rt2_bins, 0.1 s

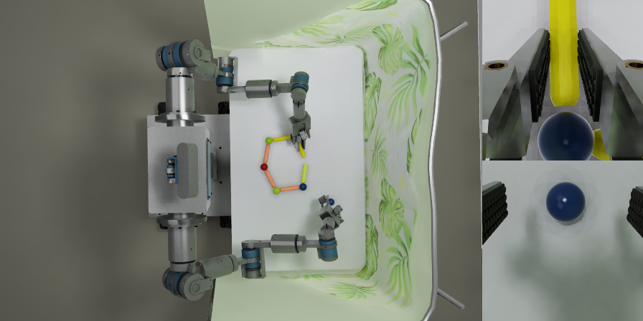R 602 -170 69, 28 21 -94, 59 -80 0, 74. L 475 82 24, 14 -53 -84, -93 -37 7, 18. Camera 163 26 1991, 2 0 -100, 100 -2 2

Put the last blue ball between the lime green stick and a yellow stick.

0 128 128 128 128 128 128 51 128 129 128 128 128 128 224
